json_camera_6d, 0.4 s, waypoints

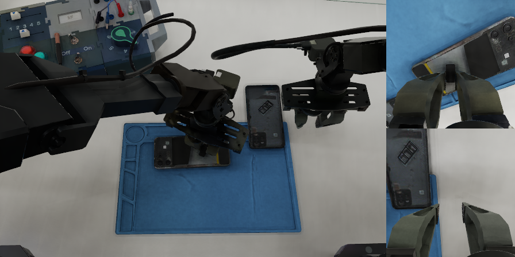R 232 -10 732, 0 46 89, 100 1 -1, 32. L 23 40 750, 0 44 90, -91 -37 19, 12. Camera 715, 0 -45 -89
{"right": {"position": [0.232, -0.010, 0.732], "rotation": [0.013, -0.890, 0.457, 1.000, 0.012, -0.007], "gripper": 0.032}, "left": {"position": [0.023, 0.040, 0.750], "rotation": [-0.419, 0.814, -0.402, -0.908, -0.374, 0.189], "gripper": 0.012}}

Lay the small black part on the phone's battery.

{"right": {"position": [0.232, -0.011, 0.732], "rotation": [0.013, -0.890, 0.456, 1.000, 0.012, -0.007], "gripper": 0.031}, "left": {"position": [0.021, 0.041, 0.755], "rotation": [-0.421, 0.809, -0.410, -0.907, -0.377, 0.187], "gripper": 0.023}}
